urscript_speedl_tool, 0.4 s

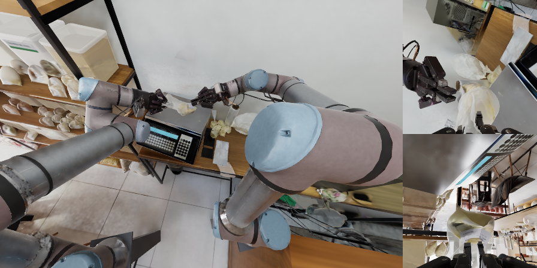R 8 497 495, -91 36 -19, 21 0 -98, 10. L -103 489 460, 79 51 34, -45 86 -25, 3. Camera 884, 8 84 53, 100 -9 0

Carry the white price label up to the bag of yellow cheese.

speedl(in_tool([0.007, 0.002, 0.009, 0.00, 0.05, 0.00]), a=5) # right
rq_move(225) # right
speedl(in_tool([0.000, 0.000, 0.000, 0.00, 0.00, 0.00]), a=5) # left
rq_move(254) # left
